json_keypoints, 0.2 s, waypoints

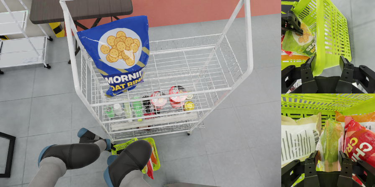R 276 26 175, 1 -46 -89, 5 -88 46, 42. L 384 192 162, -43 -63 -65, 0 72 -70, 50. Camera 152 1 1651, 42 -7 -91, -15 -99 1
{"right": {"points": [274.3, 82.2, 281.1, 274.3, 54.1, 160.3, 277.5, -1.1, 189.3]}, "left": {"points": [435.1, 267.2, 239.6, 383.5, 216.7, 137.6, 383.7, 166.4, 186.6]}}

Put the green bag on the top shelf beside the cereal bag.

{"right": {"points": [277.9, 89.0, 286.2, 278.7, 62.8, 165.0, 281.7, 7.0, 193.2]}, "left": {"points": [435.0, 267.2, 239.6, 383.4, 216.4, 137.8, 383.6, 166.3, 186.7]}}
